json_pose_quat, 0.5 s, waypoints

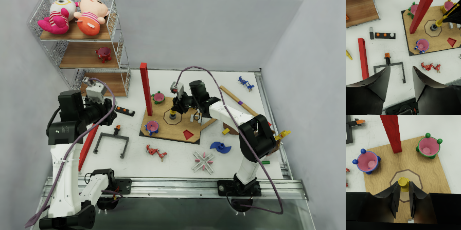R 376 10 132, 32 80 -51, 93 -38 0, 16. L 234 273 293, 76 -31 -57, -31 -95 11, 45. Camera -160 31 953, 51 -2 -86, 1 -100 3
{"right": {"position": [0.376, 0.010, 0.132], "rotation": [0.275, -0.721, -0.486, -0.410], "gripper": 0.016}, "left": {"position": [0.234, 0.273, 0.293], "rotation": [0.119, 0.879, -0.114, 0.448], "gripper": 0.045}}

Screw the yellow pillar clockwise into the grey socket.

{"right": {"position": [0.377, 0.009, 0.125], "rotation": [0.278, -0.721, -0.483, -0.412], "gripper": 0.000}, "left": {"rotation": [0.118, 0.879, -0.115, 0.448]}}
